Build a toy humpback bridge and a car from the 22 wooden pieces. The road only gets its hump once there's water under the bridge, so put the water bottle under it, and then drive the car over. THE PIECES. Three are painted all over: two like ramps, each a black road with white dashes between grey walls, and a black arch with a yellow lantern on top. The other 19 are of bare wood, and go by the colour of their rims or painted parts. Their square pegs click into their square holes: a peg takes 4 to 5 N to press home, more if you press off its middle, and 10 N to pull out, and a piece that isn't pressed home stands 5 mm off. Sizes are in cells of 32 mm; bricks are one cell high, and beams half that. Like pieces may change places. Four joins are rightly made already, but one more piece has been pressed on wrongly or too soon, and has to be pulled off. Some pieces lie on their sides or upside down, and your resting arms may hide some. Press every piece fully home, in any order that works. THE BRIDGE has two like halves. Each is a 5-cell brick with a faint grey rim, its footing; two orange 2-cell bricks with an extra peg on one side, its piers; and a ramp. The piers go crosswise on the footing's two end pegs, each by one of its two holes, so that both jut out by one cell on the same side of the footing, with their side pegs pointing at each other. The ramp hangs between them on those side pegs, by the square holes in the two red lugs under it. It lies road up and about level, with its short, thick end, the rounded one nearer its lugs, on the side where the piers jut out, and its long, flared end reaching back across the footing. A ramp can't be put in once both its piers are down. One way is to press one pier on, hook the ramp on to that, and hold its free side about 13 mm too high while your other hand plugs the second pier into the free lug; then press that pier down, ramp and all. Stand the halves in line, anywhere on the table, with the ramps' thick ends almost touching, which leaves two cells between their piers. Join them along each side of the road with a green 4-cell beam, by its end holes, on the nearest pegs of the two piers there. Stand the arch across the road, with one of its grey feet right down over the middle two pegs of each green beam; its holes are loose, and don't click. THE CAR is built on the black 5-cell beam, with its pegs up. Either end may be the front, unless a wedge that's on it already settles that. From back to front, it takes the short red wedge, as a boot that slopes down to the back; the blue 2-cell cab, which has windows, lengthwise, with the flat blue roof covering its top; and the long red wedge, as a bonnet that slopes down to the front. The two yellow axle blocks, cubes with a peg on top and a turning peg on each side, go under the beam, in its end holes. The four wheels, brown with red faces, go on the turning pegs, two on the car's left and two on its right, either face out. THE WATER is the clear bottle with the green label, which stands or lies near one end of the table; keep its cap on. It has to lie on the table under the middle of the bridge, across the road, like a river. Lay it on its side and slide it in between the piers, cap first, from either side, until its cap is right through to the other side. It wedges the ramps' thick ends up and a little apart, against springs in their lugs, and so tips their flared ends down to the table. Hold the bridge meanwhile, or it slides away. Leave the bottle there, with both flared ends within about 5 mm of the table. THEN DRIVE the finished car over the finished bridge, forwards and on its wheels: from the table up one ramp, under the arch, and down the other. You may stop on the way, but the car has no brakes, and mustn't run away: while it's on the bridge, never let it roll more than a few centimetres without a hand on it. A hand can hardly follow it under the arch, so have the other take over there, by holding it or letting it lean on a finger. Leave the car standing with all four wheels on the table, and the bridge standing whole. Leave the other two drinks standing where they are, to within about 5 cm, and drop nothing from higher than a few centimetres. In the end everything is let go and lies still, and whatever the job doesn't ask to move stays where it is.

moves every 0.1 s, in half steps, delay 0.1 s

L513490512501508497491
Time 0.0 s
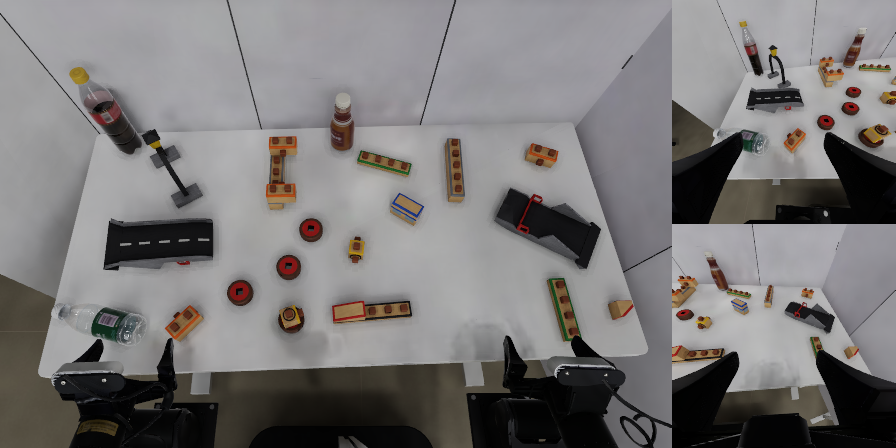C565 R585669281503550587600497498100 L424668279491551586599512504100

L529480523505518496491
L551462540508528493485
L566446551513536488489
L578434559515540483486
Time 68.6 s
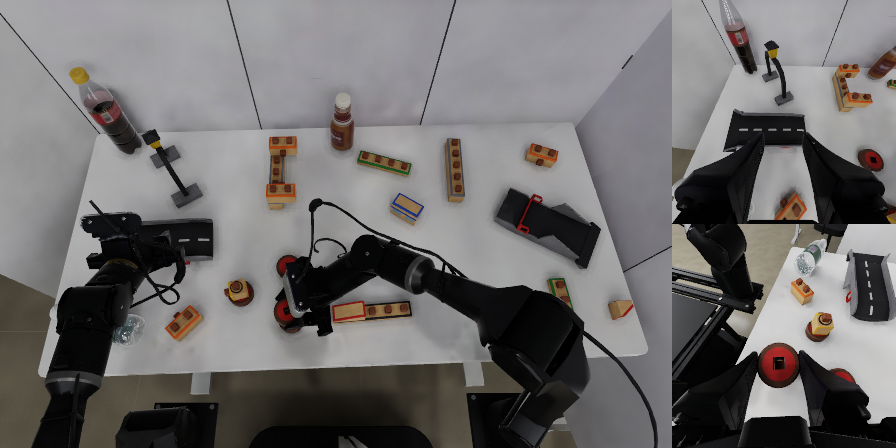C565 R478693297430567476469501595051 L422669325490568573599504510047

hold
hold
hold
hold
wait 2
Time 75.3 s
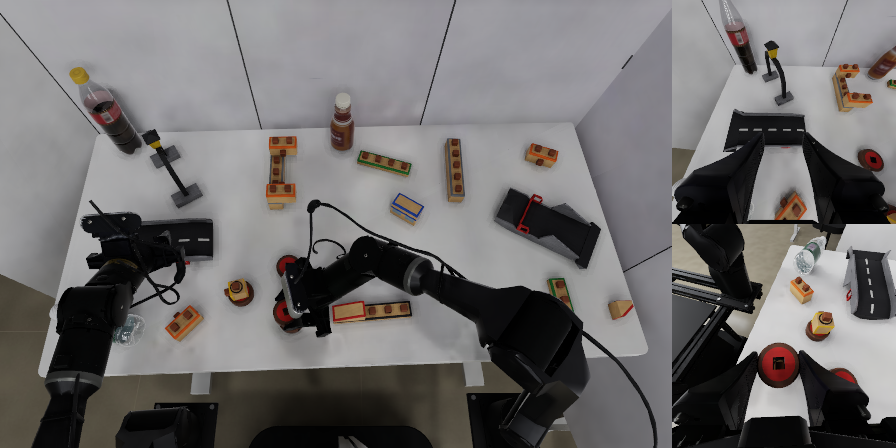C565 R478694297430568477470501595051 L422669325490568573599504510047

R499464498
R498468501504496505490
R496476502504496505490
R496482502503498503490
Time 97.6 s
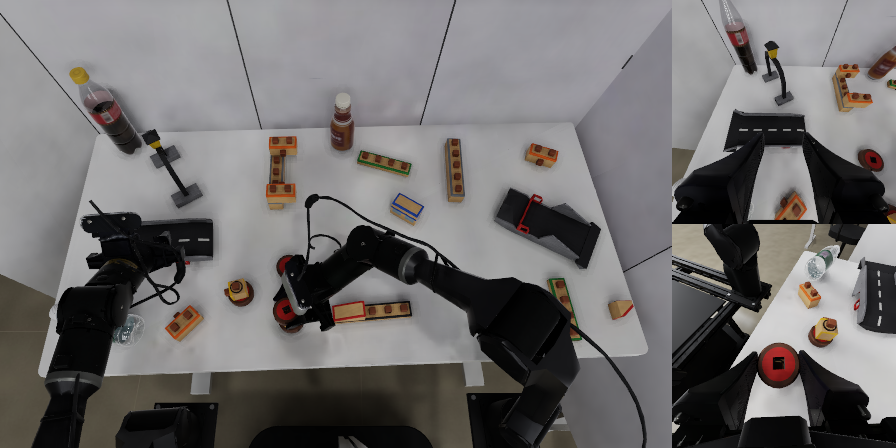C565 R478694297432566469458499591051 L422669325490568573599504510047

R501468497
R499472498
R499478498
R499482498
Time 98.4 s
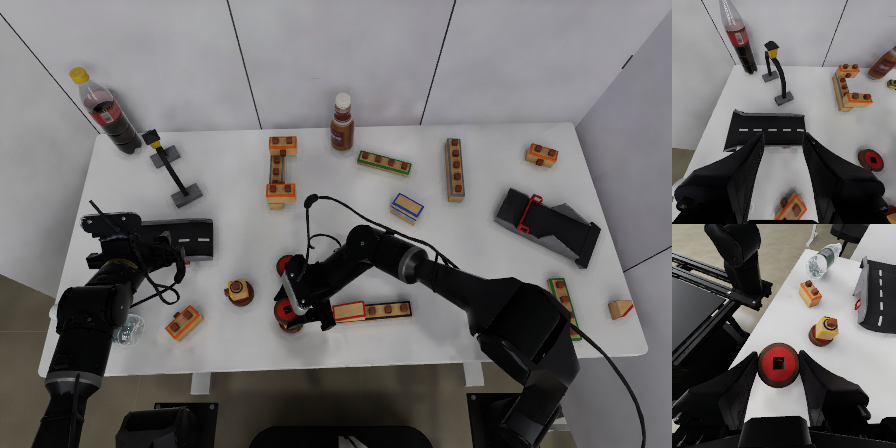C565 R478694297433567469457499590051 L422669325490568573599504510047

R499492498
R499490498
R499492498
R499492498
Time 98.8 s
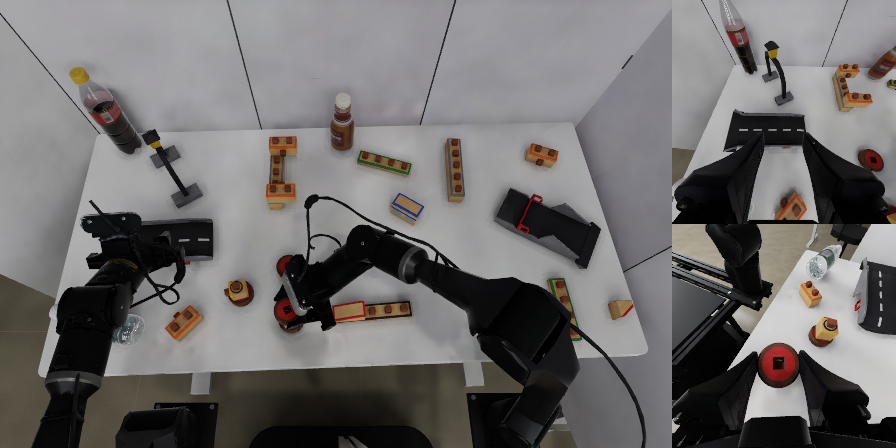C565 R478694297432566469456498590051 L422669325490568573599504510047

R499490498
R499490498
R499492498
R499492498
R499490498
R499490498
R499490498
R499492498
R499492498
R499492498
R499488498
R500486496
R500488496
R500488496
R500488496
R501488497
R501488497
R501488497
R500488496
R500488496
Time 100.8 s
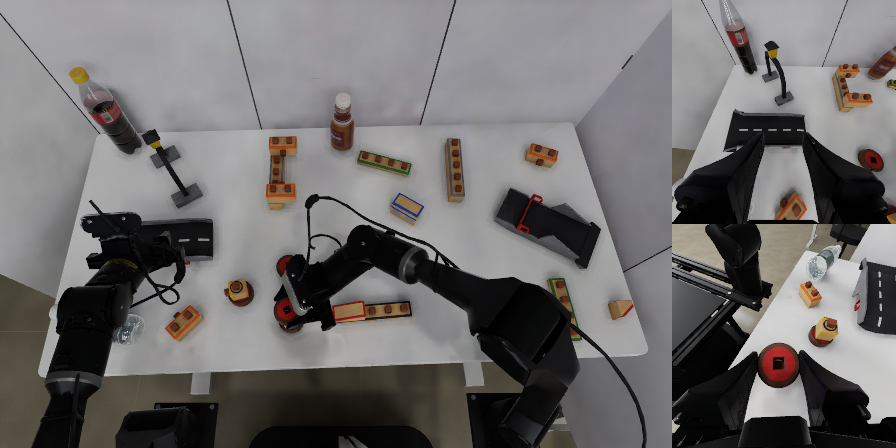C565 R478694297432566469457498590051 L422669325490568573599504510047

R499488498
R501488497
R499488498
R498488496
R500488496
R501488497
R499488498
R499488498
R500488496
R500490496
R498492496
R499494498
R499494498
R499496498
hold
R499498498
R501500497
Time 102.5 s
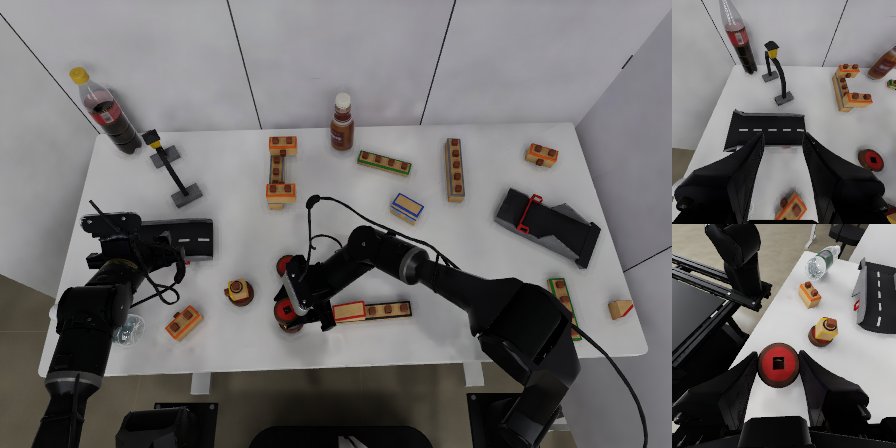C565 R478694297431566469457498590051 L422669325490568573599504510047

R501502497
hold
hold
hold
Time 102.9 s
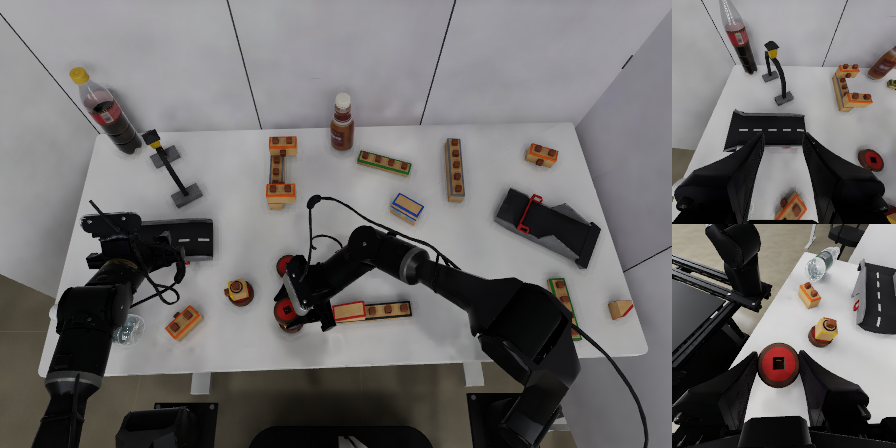C565 R478694297431565469457498590051 L422669325490568573599504510047

R501502497
hold
hold
hold
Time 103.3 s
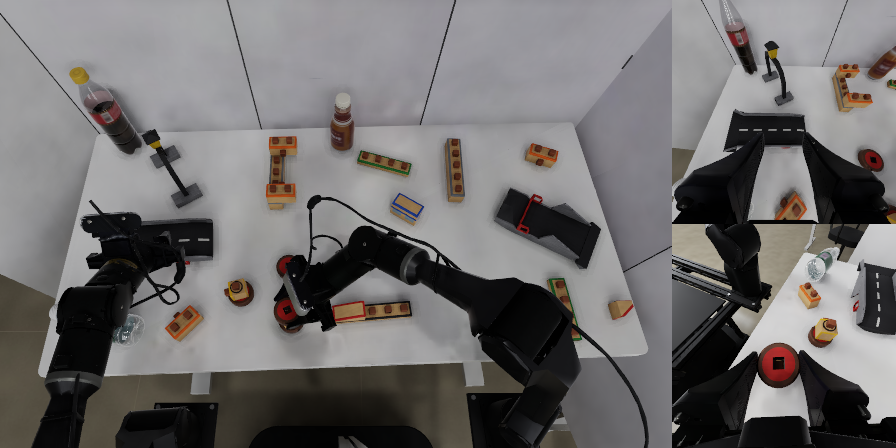C565 R478694297431565469457498590051 L422669325490568573599504510047

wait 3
R501496497
R501490497
R501486497501500493490
R499482498504502488490
R497482499504502483490
R496480502506502483490
R494478507505502491490
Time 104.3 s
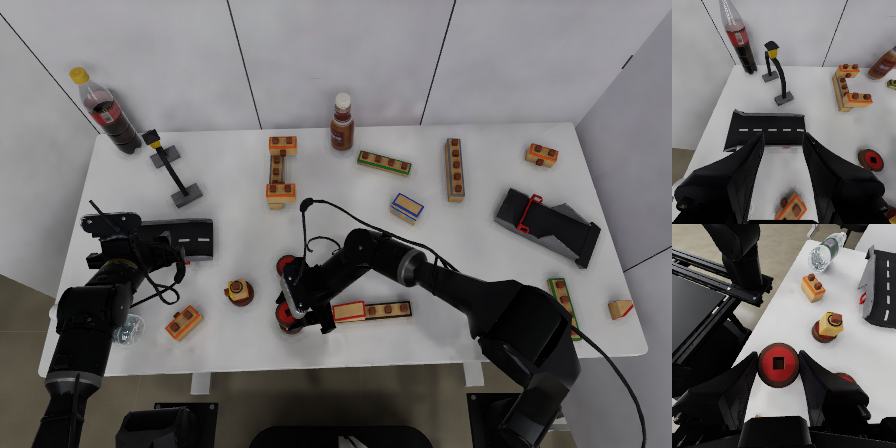C565 R479695296437571470458501591051 L422669325490568573599504510047

R491478506
R491478504
R491480504
R491480504
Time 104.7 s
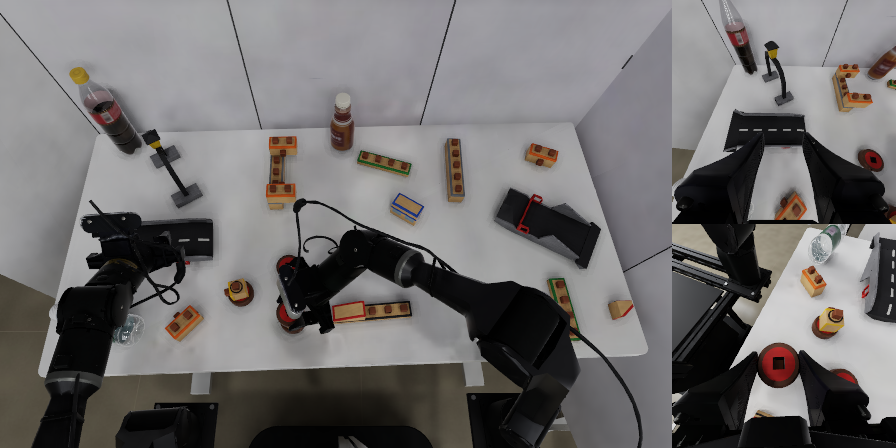C565 R479696297439574472459502591051 L422669325490568573599504510047

R491480504
R491480504
R491480504
R491480504
R492480501
R496486500
R497488499
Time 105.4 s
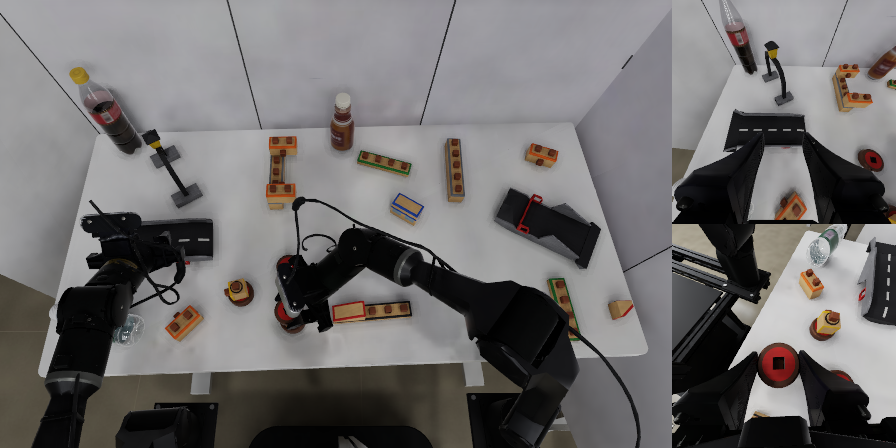C565 R478695297439574472459501591051 L422669325490568573599504510047

R497488499
R497488499
R497488499
R497488499
R497490499
R497490499
R497490499
R497490499
R497490499
R498492501
R498494501
R498496501
R498498501
R498500501
R498502501
R498504501
R498506501
R498508501
R498508501
R500510500
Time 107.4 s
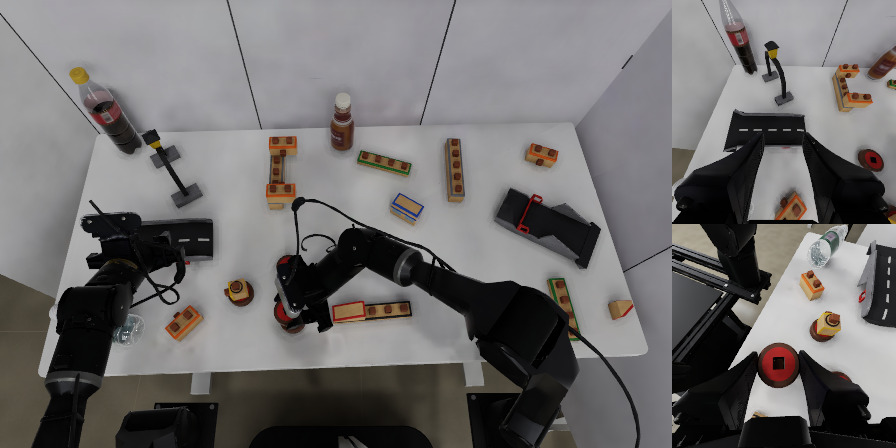C565 R478694297438573472458500591051 L422669325490568573599504510047

R500514500
R500514500
R500512500
R500512500
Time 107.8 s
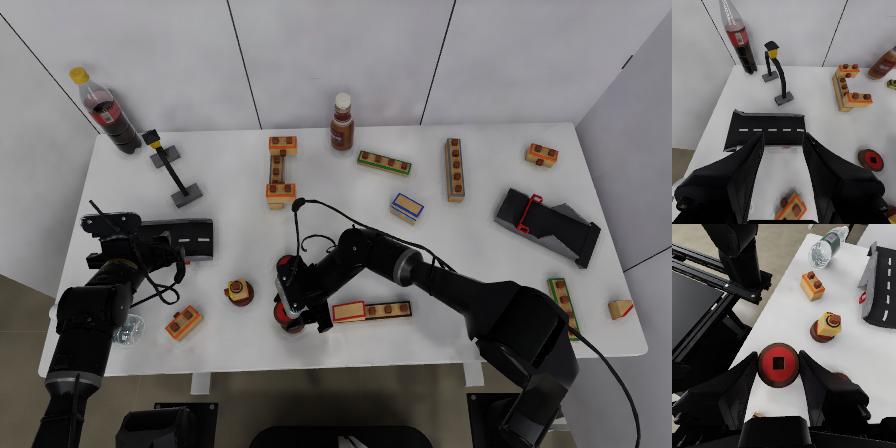C565 R478694297438573471458500591051 L422669325490568573599504510047

R500512500
R500512500
R500512500
R500512500
R500512500
R500508500
R500504500
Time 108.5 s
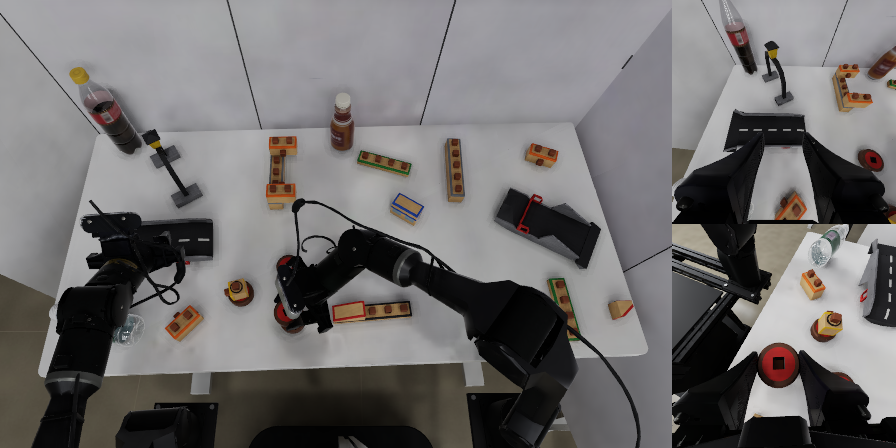C565 R478695297438573471458500591051 L422669325490568573599504510047

R502504499
R502504499
R502504499
R503504501
R503504501
R503504501
R503504501
R503504501
R502504499
R504512498
R504518498498500496490
R506522498
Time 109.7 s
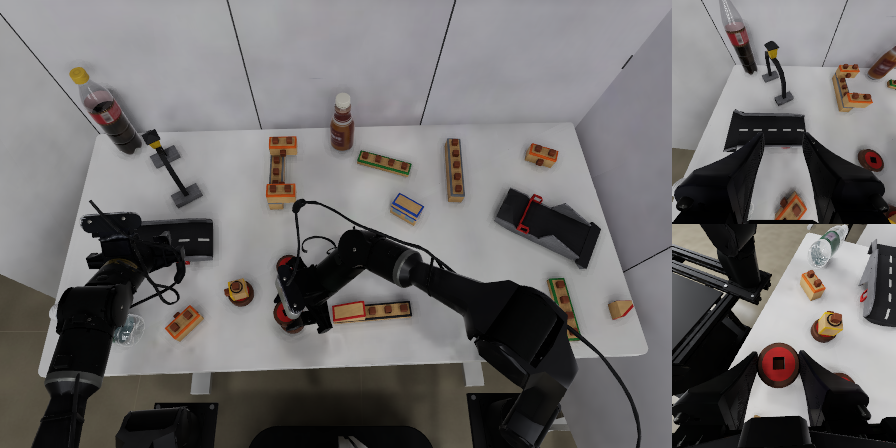C565 R478696297438573471458500591051 L422669325490568573599504510047

R507524497498498494490
R507528497497498493490
R507528497497498493490
R507526497497498493490
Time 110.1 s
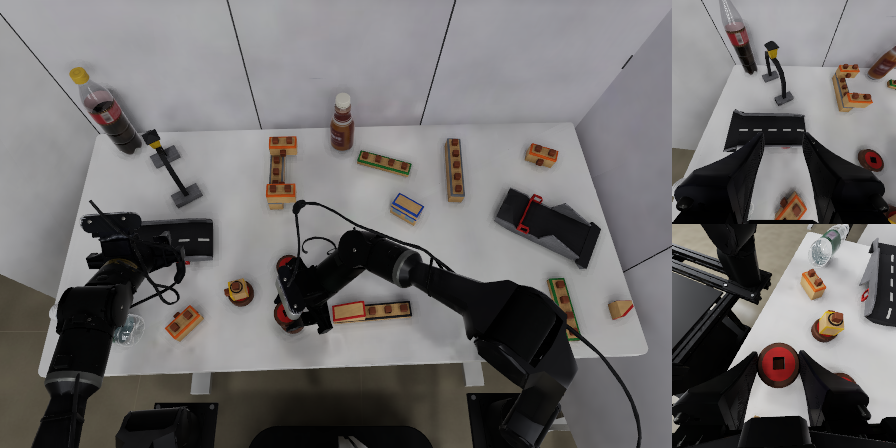C565 R478696297438573471458501591051 L422669325490568573599504510047

R508524499500500494490
R508520499500500494490
R508520499500498494490
R513534495496498491490
R519550492495498487490
R522562491493498483490
R528574489492496480490
R528572489492496480490
R525570488492496481490
R514538492495498489490
R504508498499498498490
R505512496
R506516498
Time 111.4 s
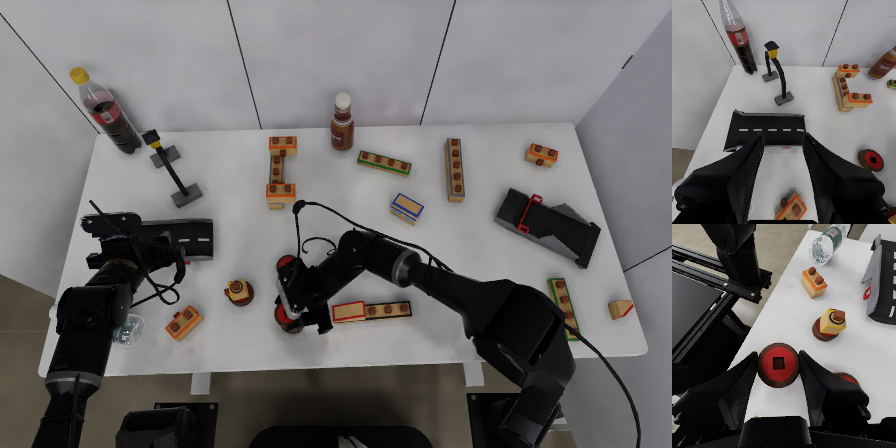C565 R478697297438573471458501591051 L422669325490568573599504510047

R504508498500500496490
R501500502502500499490
R499500503
R497500503503500501490
R499492503
R498486501
R500478500
R498472501
R499468503
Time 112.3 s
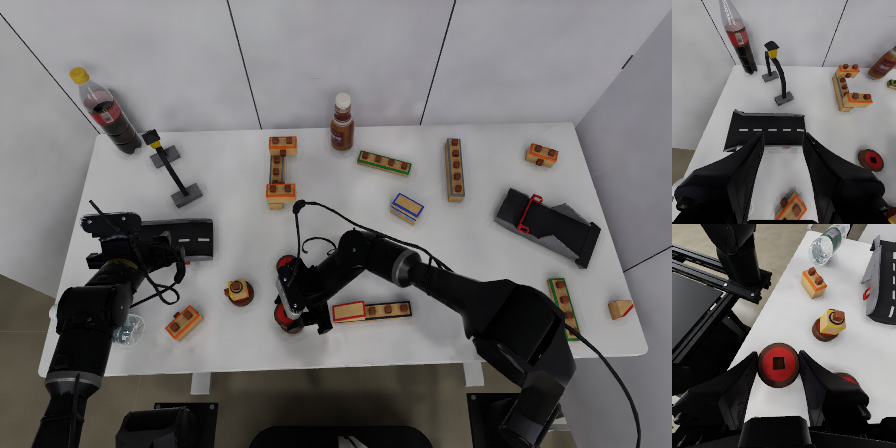C565 R478697297438573471459501591051 L422669325490568573599504510047

R498462501
R497466499
R497472499
R497476499
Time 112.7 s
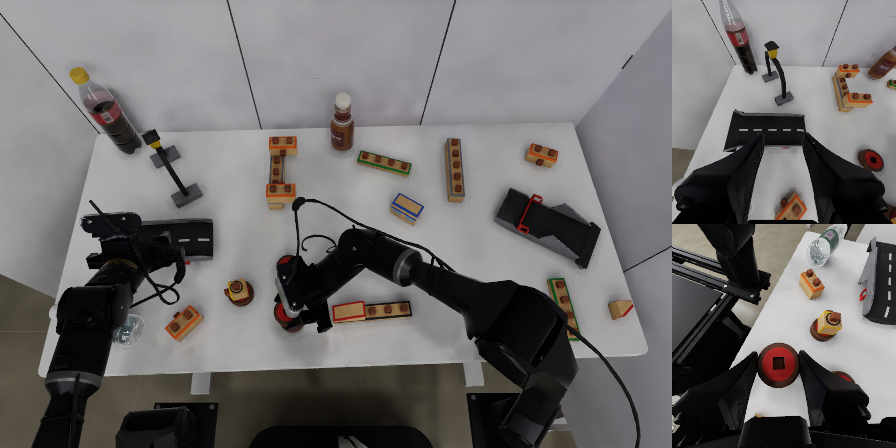C565 R478695297438573471459501591051 L422669325490568573599504510047

R497476499
R499476498
R497478499
R497478499
R499478498
R499478498
R497478499
R497478499
R497478499
R497478499
R499454498
R500434500501500502490
R505444507490512497490
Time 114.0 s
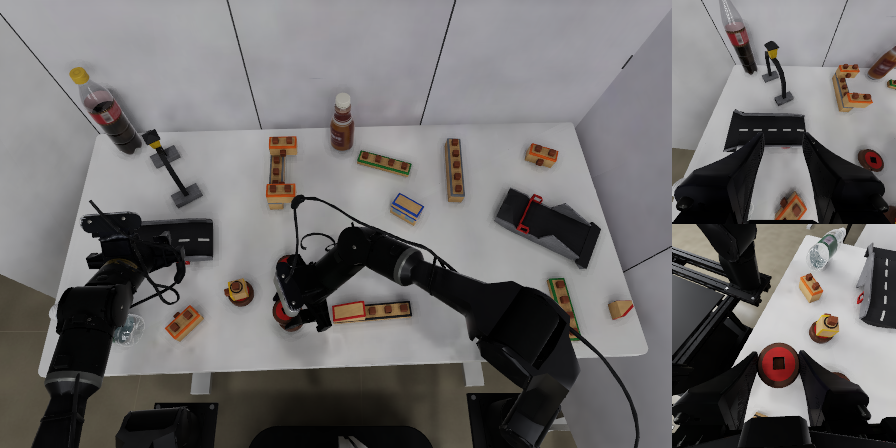C565 R478691297438573471459501591051 L422669325490568573599504510047

R510464513482524492490
R513482521475534491490
R515486526472538490490
R516486528472540490490
